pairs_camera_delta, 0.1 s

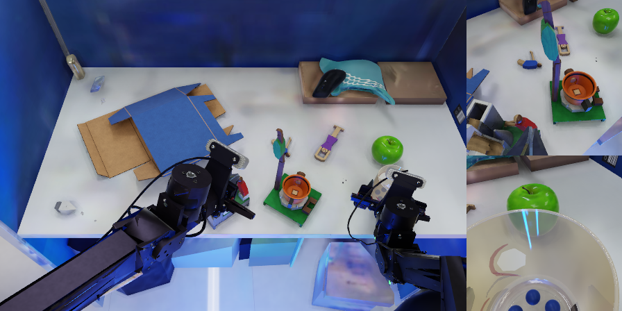R 374 79 885, 32 -52 79, 94 29 -19, 76. L 4 46 736, 53 -32 79, 81 48 -34, 0. Camera 854, 0 -57 -82

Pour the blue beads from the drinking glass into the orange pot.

R: position x=+2 y=-3 z=-3 rotation rx=+0.8 ry=+0.3 rz=+0.2 grip=-41 | L: position x=+0 y=+0 z=+0 rotation rx=+0.0 ry=+0.1 rz=+0.0
